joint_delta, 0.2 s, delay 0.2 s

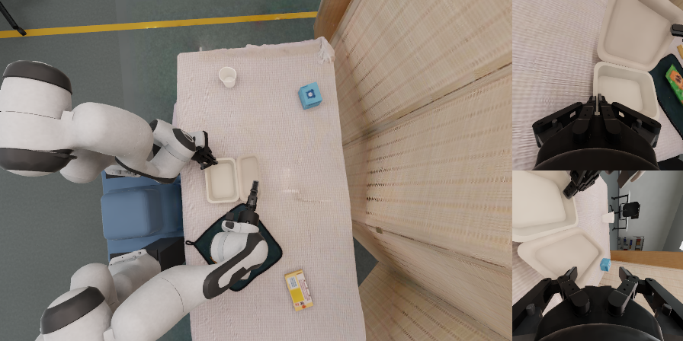R joints 9 16 9 -134 107 130 76, 509 64 161, 26 88 -41, 12 39 91, 84. L joints -22 3 13 -163 -143 158 81, 343 195 39, 48 -29 -83, 3 -94 35, 4. Camera 508 61 1140, 1 7 -100, 100 -9 1

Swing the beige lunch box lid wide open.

R498531495527493494496500 L500500501501499500500496
